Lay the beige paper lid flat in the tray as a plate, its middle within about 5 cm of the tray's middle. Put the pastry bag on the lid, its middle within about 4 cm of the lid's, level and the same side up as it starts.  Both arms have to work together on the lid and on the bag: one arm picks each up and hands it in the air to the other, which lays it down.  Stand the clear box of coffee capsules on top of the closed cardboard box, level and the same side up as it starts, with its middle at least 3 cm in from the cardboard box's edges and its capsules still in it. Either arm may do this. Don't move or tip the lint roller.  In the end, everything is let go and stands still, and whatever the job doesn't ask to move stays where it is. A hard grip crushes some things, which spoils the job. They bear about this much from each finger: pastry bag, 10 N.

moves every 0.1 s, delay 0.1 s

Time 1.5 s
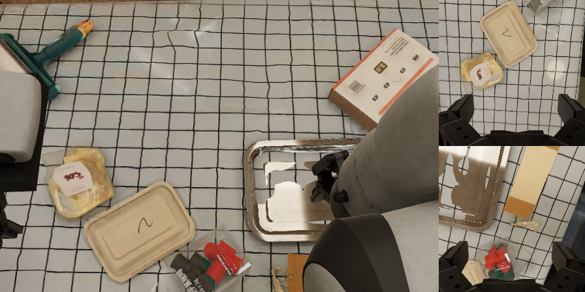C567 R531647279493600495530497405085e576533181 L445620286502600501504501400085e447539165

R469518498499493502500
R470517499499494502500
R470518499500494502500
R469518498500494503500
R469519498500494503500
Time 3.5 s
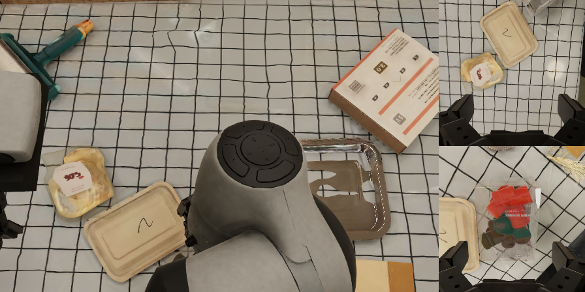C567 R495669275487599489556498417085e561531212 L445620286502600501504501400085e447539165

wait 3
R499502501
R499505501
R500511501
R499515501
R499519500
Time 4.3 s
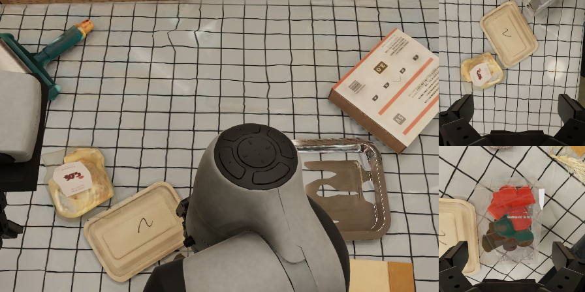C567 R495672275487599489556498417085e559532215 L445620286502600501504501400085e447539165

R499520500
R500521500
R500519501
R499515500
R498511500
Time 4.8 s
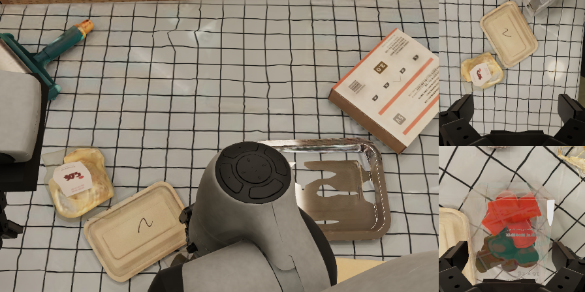C567 R495683275487599489556498417085e554535223 L445620286502600501504501400085e447539165

R498509500
R499508501
R500508501
R500506500
R500507500
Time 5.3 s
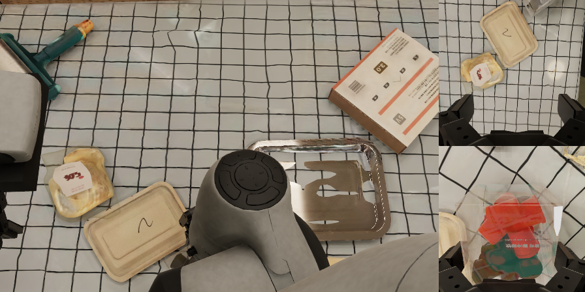C567 R495687275487599489556498417085e552536227 L445620286502600501504501400085e447539165

R499507500
R499506500
R499502501
hold
R500499500500500500480
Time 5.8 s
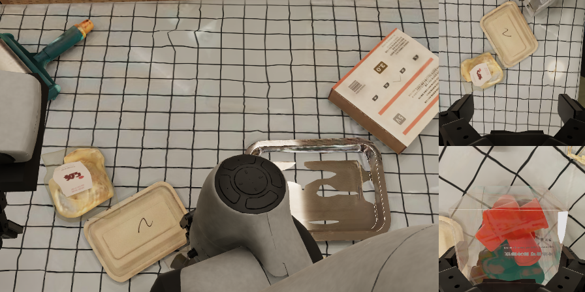C567 R494689275487599489556498417085e551537229 L445620286502600501504501400085e447539165

R500500500500500500480
R500500500500500500484
R500500500500500500487
R500500500500500500487
R500500500500500500487
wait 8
R500495500
R501489500
R502476501
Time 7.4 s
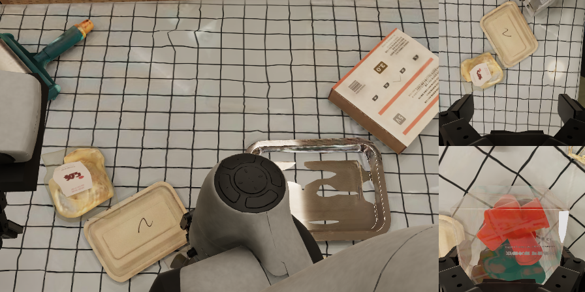C567 R494688275487599489556499417078e552537227 L445620286502600501504501400085e447539165

R502467501
R506464505500501500490
R510467507
R519479516500503499490
R524488521500505499490
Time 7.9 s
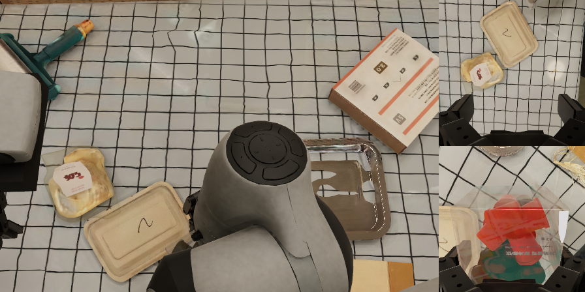C567 R497672278486599490554499416078e559532216 L445620286502600501504501400085e447539165

R521495519500505500490
R520498519500504500490
R521498520500505500490
R527499525500506500490
R518500517
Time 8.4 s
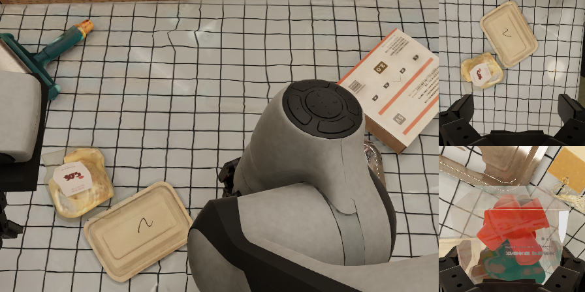C567 R511670290485599492544499410078e562532216 L445620286502600501504501400085e447539165

R515500516500503499490
R518499519500504499490
R528499527500506500490
R519501518499503500490
R514501516499503500490
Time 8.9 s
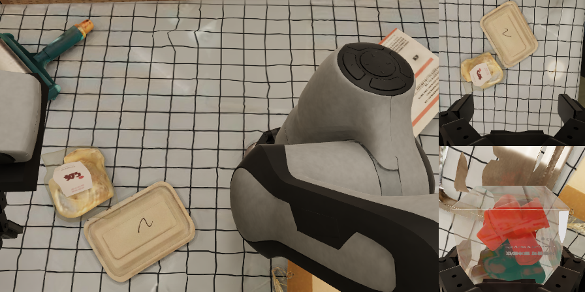C567 R521670300485599492538499407078e564532220 L445620286502600501504501400085e447539165

R517499519500505500490
R529499527500506500490
R520500517500503499490
R514500515500503499490
R517499519500505499490
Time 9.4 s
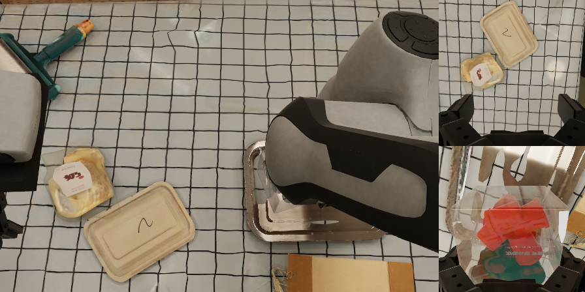C567 R529670309484599493530498405078e565534225 L445620286502600501504501400085e447539165

R529500527500506500490
R520501519500503500490
R514500516500503500490
R516499518500505500490
R528500527500506500490
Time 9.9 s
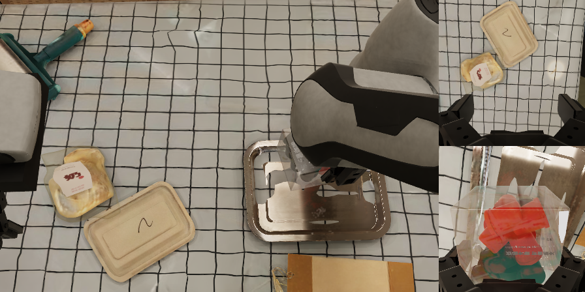C567 R539670318484599495522499402078e566535230 L445620286502600501504501400085e447539165

R520501518499503500490
R515500516500503500490
R517498519500505499490
R528499527500506499490
R519501518499503500490
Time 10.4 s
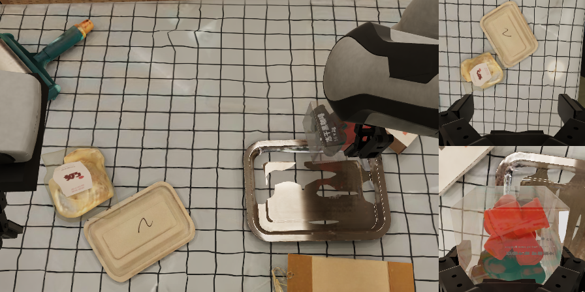C567 R553670331484599497511499401078e568538236 L445620286502600501504501400085e447539165

R515501516500503500490
R518499519500505500490
R528499527500506500490
R519500518499504500490
R515500516500504500490
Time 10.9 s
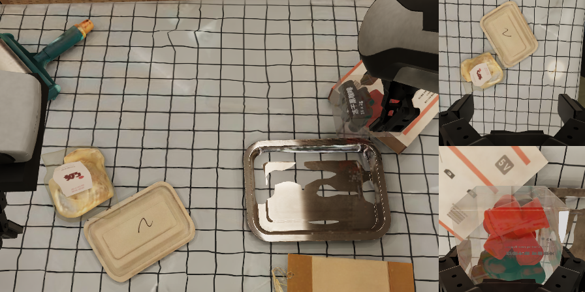C567 R563670341483599497504498400078e570541244 L445620286502600501504501400085e447539165

R517499519500505500490
R528500527500506500490
R520501518500503500490
R513501515500503500490
R512501514500504500490
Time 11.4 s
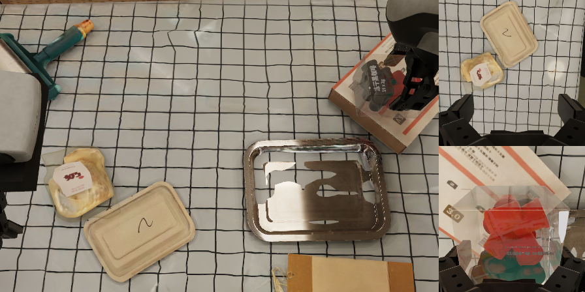C567 R571670350483599499496498400078e572545250 L445620286502600501504501400085e447539165

R518503518500504500490
R513503511
R506505507
R503506506
R506508507500501500490
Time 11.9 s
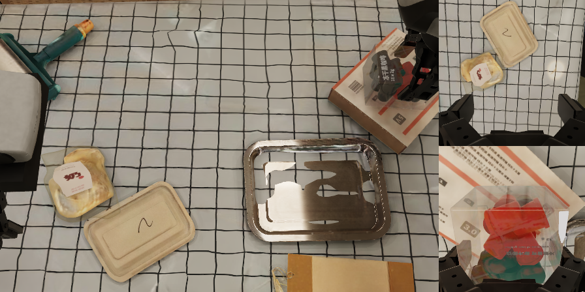C567 R577672355483599500492498400078e573548253 L445620286502600501504501400085e447539165

R505505505
R502503503
R501504502
R501507503
R502507503
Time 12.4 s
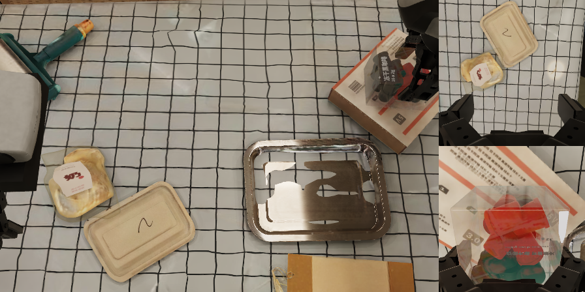C567 R578675356483599500491498400078e573550256 L445620286502600501504501400085e447539165

R502505503
R502504503
R501502503
R500502502
R500502501
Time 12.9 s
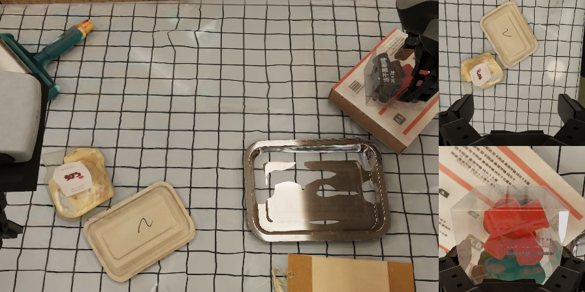C567 R579677357483599500491498400078e573551257 L445620286502600501504501400085e447539165

R500502501
R500502501
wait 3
R500502501500500500514
R500502501500500500507
R500502501500500500507
hold
R501497500
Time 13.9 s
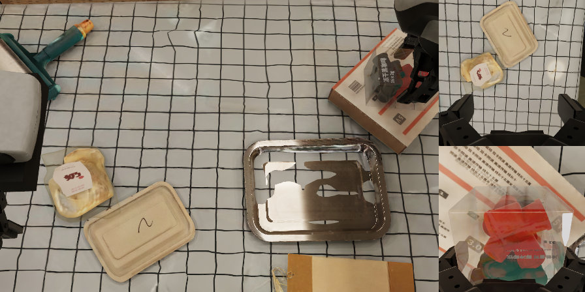C567 R579678357483599500491498400085e573552258 L445620286502600501504501400085e447539165

R500498499
hold
hold
hold
hold
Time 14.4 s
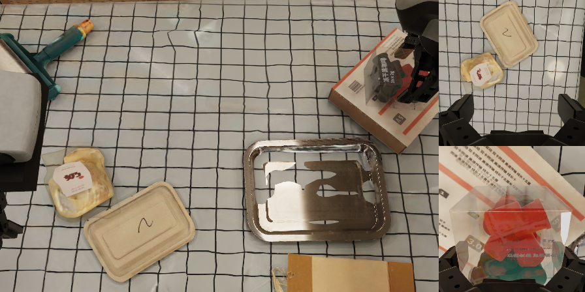C567 R579678357483599500491498400085e573551257 L445620286502600501504501400085e447539165

R500495500
R500491500
R500481499
R501474499
R501470499
R500471499
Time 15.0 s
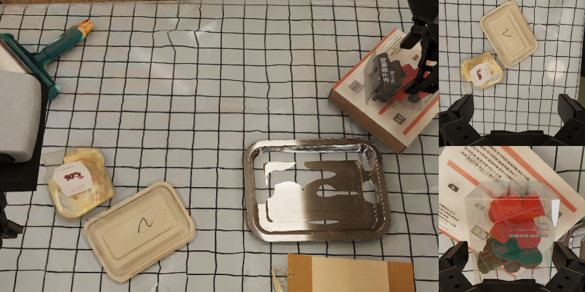C567 R579667358482598500491499400085e574548254 L445620286502600501504501400085e447539165

R500481499
R501488499
R501497500
hold
hold
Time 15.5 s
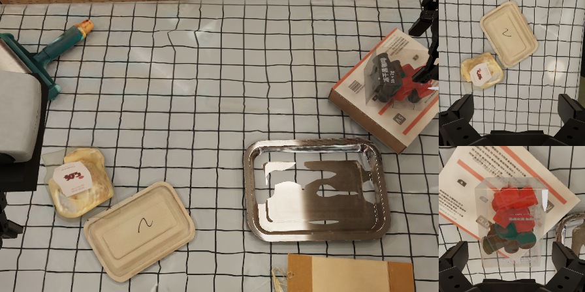C567 R579661357483598500491499400085e574546251 L445620286502600501504501400085e447539165

hold
hold
hold
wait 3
R496499497499502501470 L501502501500498500500
R493497494498504502470 L502505502500495500500
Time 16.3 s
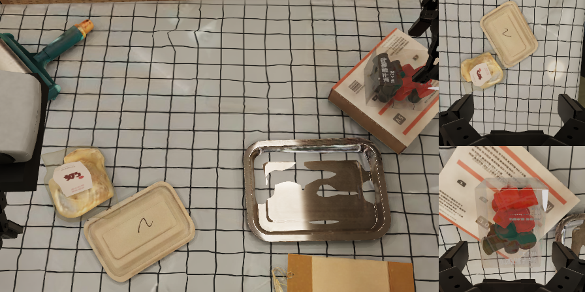C567 R579661357483599500491498400083e573545250 L445620286502600501505501400085e447539166

R484494487496508505474 L504510504500490500500
R478492482494512507483 L505514506500487500500
R473492478493513509493 L505516507500485500500
R472492478493514509500 L506517507500484500500
R472492477493514509500 L506517507500484500500
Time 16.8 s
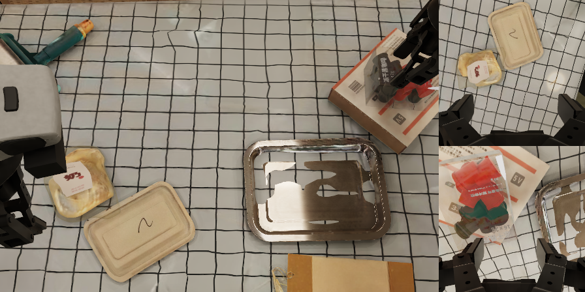C567 R569658349472596493473485405055e573543247 L447626288502600501526501404085e449537169

R472491477493514509500 L507517508500484500500
R471490478493515509500 L506517508500483500500
R472491478493515509500 L506517508500483500500
R472491478494515509500 L506517507500483500500
R471492477494514509500 L507517507500484500500
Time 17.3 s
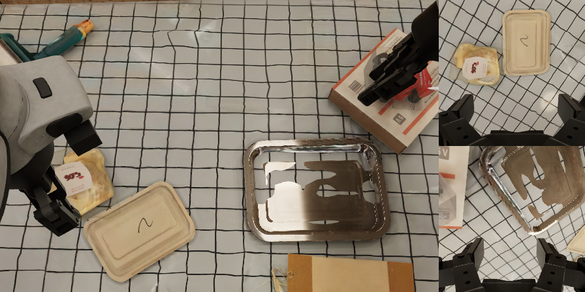C567 R553653336453588490450465421055e572538238 L450636291501600501558500419085e453534177

R472492477493514509500 L506517507500484500500
R472492478493515509500 L506517508500483500500
R472491479493515509500 L506517508500483500500
R472491478493515508500 L507517508500484500500
R472494478493515508500 L507517507500484500500
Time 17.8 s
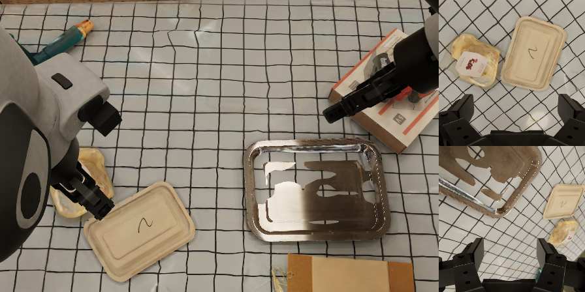C567 R539649325438578492438445443055e572534228 L454645295501600501580500440085e455532185

R472497478494515509500 L506517507500483500500
R473505478494515509500 L506517507500484500500
R473510479494515508500 L506517508500484500500
R484508488496509504500 L504510505500490500500
R485509488497508504500 L504509505500491500500
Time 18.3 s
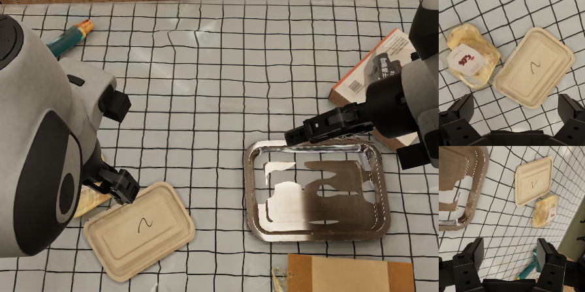C567 R527651314427569499436432465055e571532221 L456652297501600501593500463085e456531193

R481511486495512507500 L504511506500487500500
R482513484496509506500 L504512505500490500500
R482514485497509504500 L504512506500490499500
R481510488495513507500 L504511506500487500500
R484512485496510505500 L505510505500491500500
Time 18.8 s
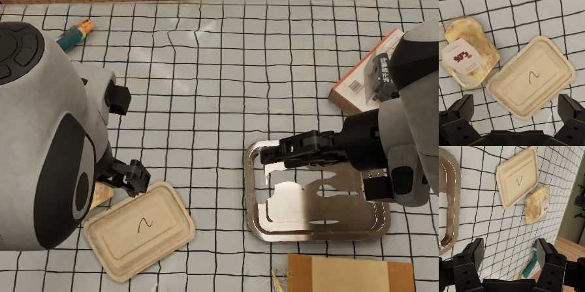C567 R518656308421561506439423484055e569532220 L458657299501600501599499483085e456531200

R483514484496509504500 L505512506500490500500
R480511488495512506500 L503512507500486500500
R483513486496509505500 L503511505499490500500
R484515485496509504500 L505512506500490500500
R482512488495513507500 L504511506500487500500
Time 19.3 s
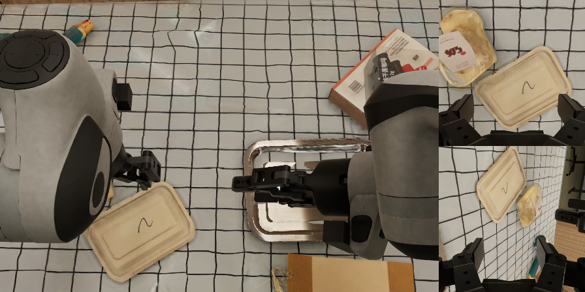C567 R508662300417554515445416502055e567532221 L460663301501600500600499504085e455531208

R483513485497509505500 L504511505500491501500
R483514484496509504500 L504512506500490500500
R482512489494513506500 L504512507500486500500
R483513485496509505500 L504511504500491500500
R483515484497509504500 L505512506500491500500
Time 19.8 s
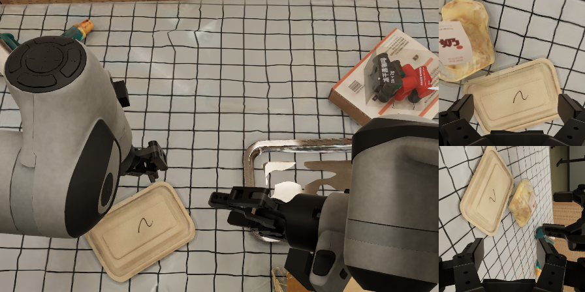C567 R498668292416547526457412520055e563533224 L462669303501600500597499525085e453531215

R486510491496511506500 L503510506500488500500
R484513484496509505500 L503511505500490500500
R487511486496507503500 L504509505500492500500
R492508494497507503500 L502507504500493501500
R491507492498506503500 L503506504500494500500
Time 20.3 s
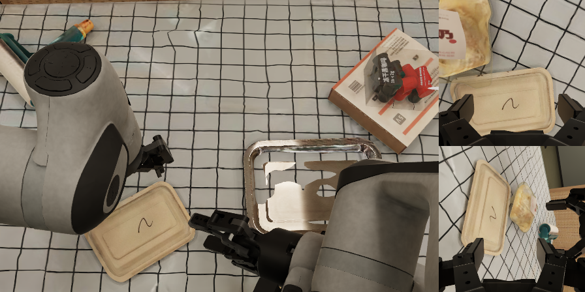C567 R491674286417543535469411533055e559535229 L464674305501600500591499542085e451532222

R493507492499505502500 L502506503500495500500
R496505494499504501500 L501504502500496500500
R496503495 L501503502
R497504496499503501500 L501503503500498500500
R497505496499503501500 L501504502500497500500
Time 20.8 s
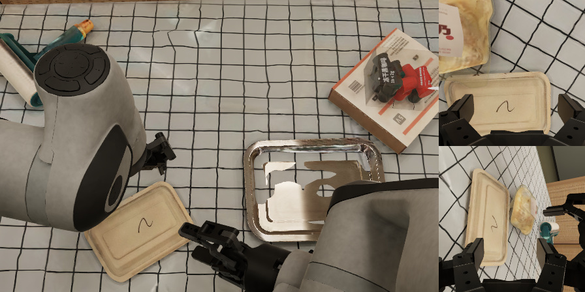C567 R487676284418540540474411538055e556537231 L465676306501600500588499548085e450533225

R496505495499503501500 L501504503500497500500
R497504496499502501500 L501503502500497500500
R500502498 L501502502
R501502498
R502501499
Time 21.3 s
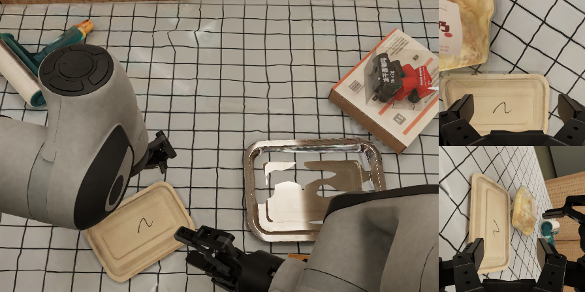C567 R485677282418539541478411540055e555538232 L466677306501600500586500552085e449534227

R502501499
R502501499
R502501499
hold
hold
hold
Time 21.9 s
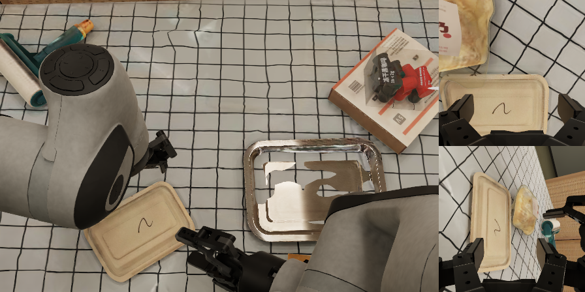C567 R486678282418540542477411540055e555538232 L466678306501600500585499552085e449534227

L499503501500500500460
L499506503500500500460
L498513506500501500460
L497518508500501500460
L496521509500500500466
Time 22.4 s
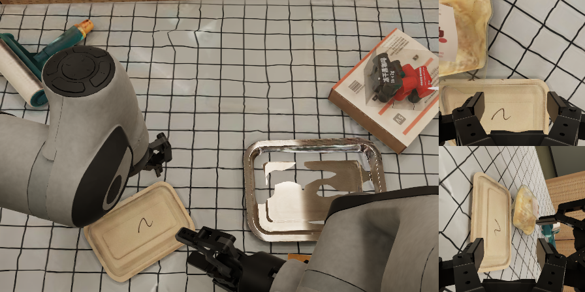C567 R486678282418540542477411540055e555538232 L465681308501600500586500551059e447535231

L496519508501500500475
L498510505501500500484
L500508502500500500493
L500508502
L500508502
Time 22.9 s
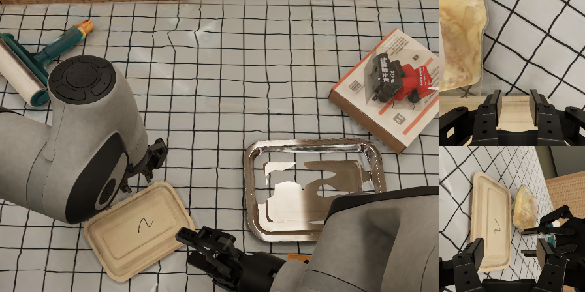C567 R486677282418540542477411540055e555538232 L464689310501600500586499551029e444539240

L499507501
L499505500
L500505500
L501504500
L500502501
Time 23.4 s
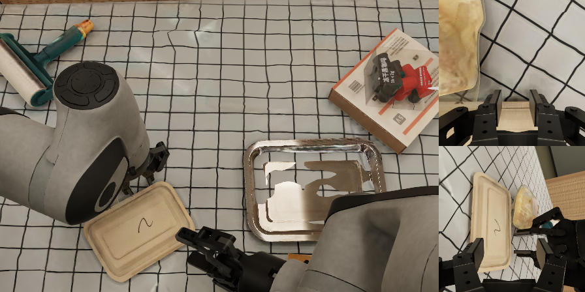C567 R486677282418540542477411540055e555538232 L464692310501600500586499551029e443541243

L500502501
L500503500
L500504500
L500503500
L500503501
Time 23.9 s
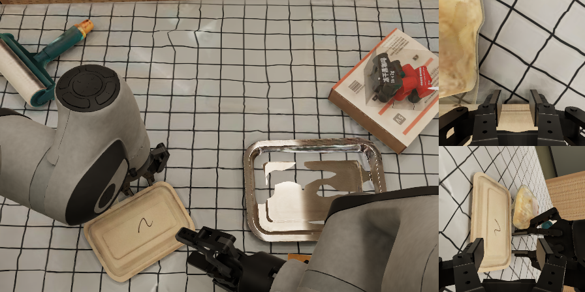C567 R486678282418540542477411540055e555538232 L464694310501600500586499551029e443542245

L499503502
L499503501
L500503500
hold
hold
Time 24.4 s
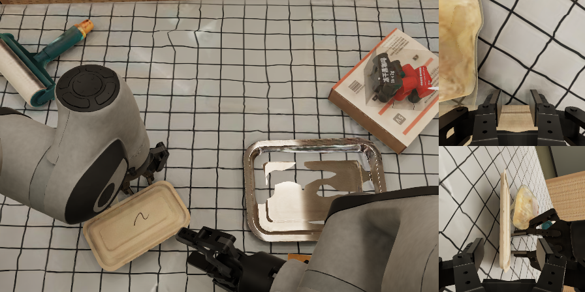C567 R486678282418540542477411540055e555538232 L463694311501600500586499551029e443542245

hold
R498501501
R496503502
R491507505501501500500
R487512507502501501500
R484514508
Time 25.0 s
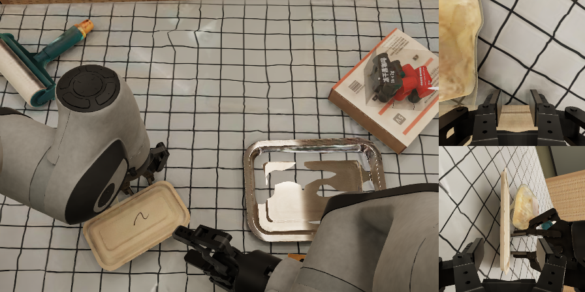C567 R483679283418539543478410539055e553539235 L463694311501600500586499551029e443542245

R487513507502500501500
R489509507
R493504503502500501500
R495504503
R495505503
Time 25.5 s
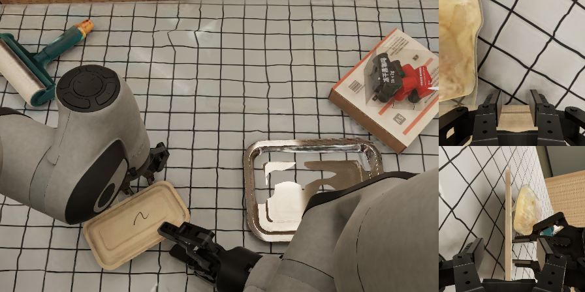C567 R478683286418536544479409536055e549544243 L463694311501600500586499551029e443542245

R494507504
R493506504501500501500
R495504503e501507511
R496505502e502507511
R496505503501500500500
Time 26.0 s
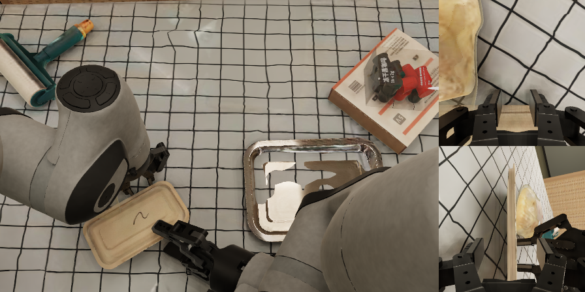C567 R476685287418535544480409536055e548546245 L463694311501600500586499551029e443542245

R497504502501500500460
R498502500501500500460
R500501500500500500460
R500501500500500500460
R500501500500500500469
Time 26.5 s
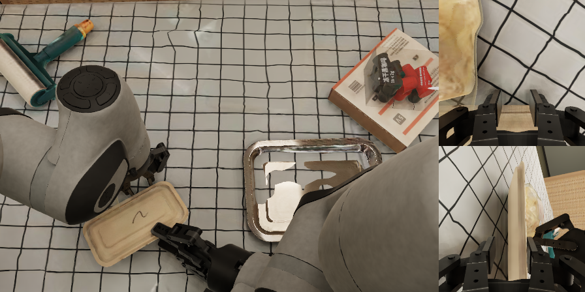C567 R475686287418535545480408535027e549547247 L463694311501600500586499551029e443543245

R500501500500499500478
R500501500500500500488
R500500500500500501493
R499500500500500501493
R499500500500500500493
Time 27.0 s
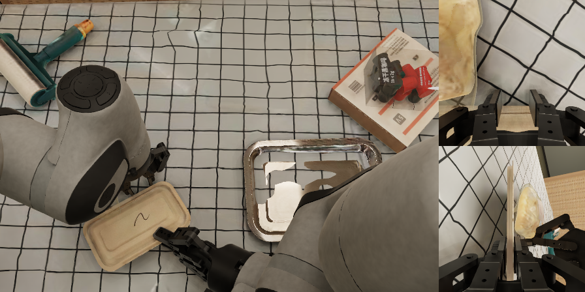C567 R475686287418534545481408535007e549548248 L463694311501600500586499551029e443543245

hold
hold
hold
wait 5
R501495499 L498496501500500500510
R501491498 L497491504500500500510
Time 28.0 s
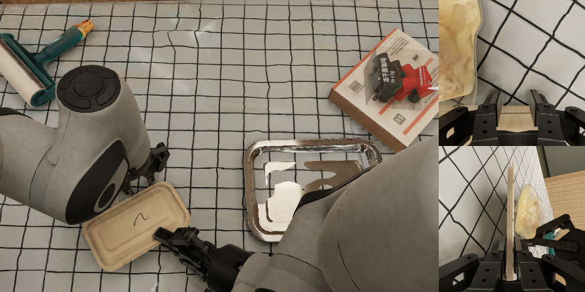C567 R475686287418535545480408535007e549547246 L463694311501600500586499551031e443542245

R503480495 L494481509500500500508
R507473492 L492472514
R511471491 L493467515501500498500
R513472493501501500493 L495468513501501496500
R521479501503502501493 L500474508503502492500
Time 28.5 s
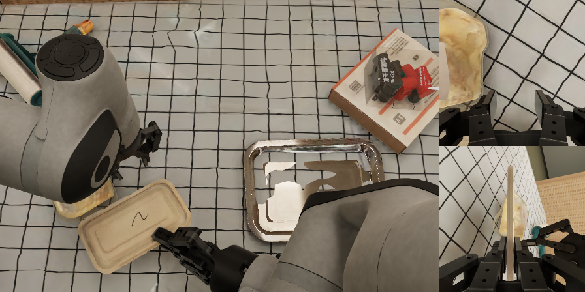C567 R476675285417534545481408535007e553540236 L461684316503600501586497551040e443539239

R527485505504503502493 L505478505504502488500
R533491510505504502493 L512482501506503484500
R533492512506504502493 L513483500507503482500
R534492513506504502493 L514482501508503482500
R534492512506503502493 L514482501508503482500
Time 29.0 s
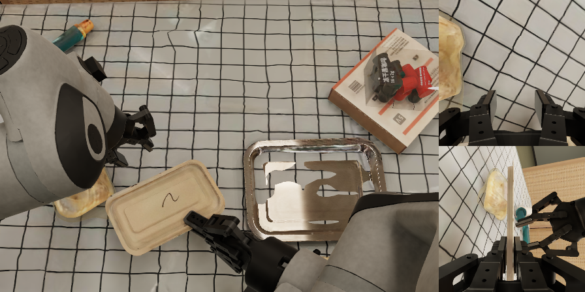C567 R492667291420527554487405528007e559535229 L466674318530595511583468545040e444535231

R534493512506503502493 L514482501507503482500
R533492512506504502493 L513482502507503481500
R533493512506504502493 L513482503508503482500
R533492511506503502493 L513482502508503482500
R531494510506503502493 L515485500508503482500
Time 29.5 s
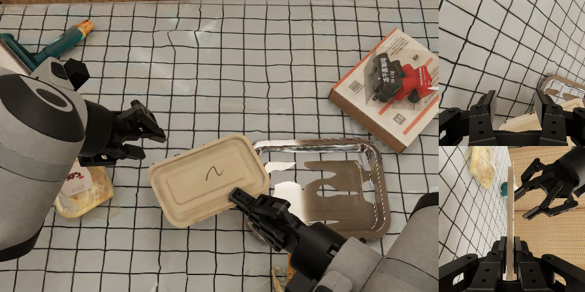C567 R508663299423518562492402518007e565535231 L473666319559578520570438536040e444534228

R529496510505503502493 L515487500508503482500
R525499508505503502493 L516492499508502482500
R524499508505503502493 L518495497508503482500
R523501507504502502493 L518497497509503482500
R522501507504502501493 L517496498508502482500
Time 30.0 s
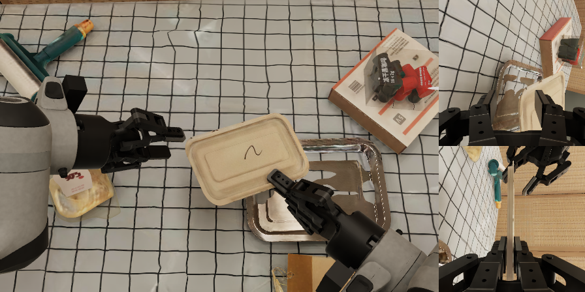C567 R520661305426510567496401511007e569537235 L482663317580554524549416524040e439536231

R523500509504503501493 L517496498508502482500
R522500508504503502493 L517496498508502483500
R521501507504502502493 L517496499508502483500
R522501507504502501493 L517497499508502483500
R521500507504502501493 L517496500508502483500
